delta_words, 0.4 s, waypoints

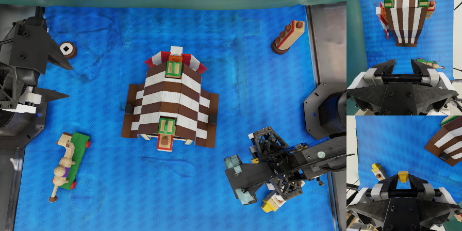R 220 602 5, -1 100 0, -37 0 93, 30. L -216 448 164, 45 89 3, -9 8 -99, 48. Camera 678, 0 98 20, 100 0 0

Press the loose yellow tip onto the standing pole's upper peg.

R right 47 up 49 away 151 tipaway 1 cw 9 tipleft 4 close 30 L right 0 tipaway 0 open 1
